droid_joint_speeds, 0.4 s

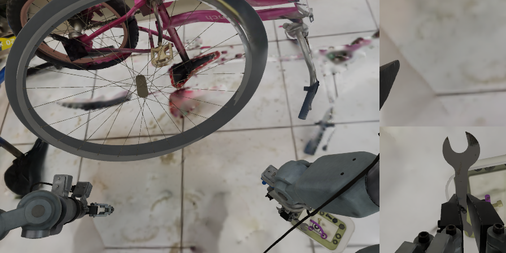R joints 25 45 -123 92 88 -34 2, 297 -370 99, -12 -12 -99, 74 -67 -1, 10. L joints 27 -23 53 -117 -113 21 -55, 288 251 159, 17 0 -99, 0 -100 0, 101. Camera 159 -208 1068, 42 17 -89, 6 -99 -16

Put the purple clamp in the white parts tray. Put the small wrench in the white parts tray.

[0.13, 0.06, -0.39, -0.12, -0.25, 0.33, -0.26, 0.99, 0.00, 0.00, 0.00, 0.00, 0.00, 0.00, 0.00, 0.00]
